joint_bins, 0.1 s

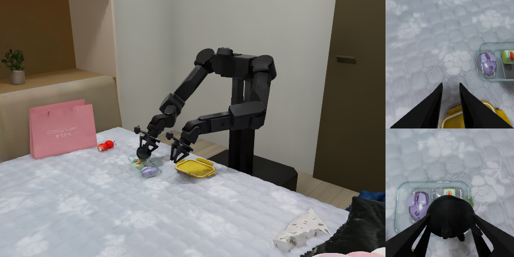R joints -53 2 56 -52 -44 -57 57, 631 -96 85, 49 -17 -85, -32 -95 0, 68. L joints 61 -23 -70 62 64 17 -47, 650 142 118, 56 -19 -80, -32 -95 -1, 33. Camera 1700 1211 818, -70 -63 -34, -67 74 0

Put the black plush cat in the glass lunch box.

130 126 126 132 127 132 122 161 128 128 128 128 128 128 128 82
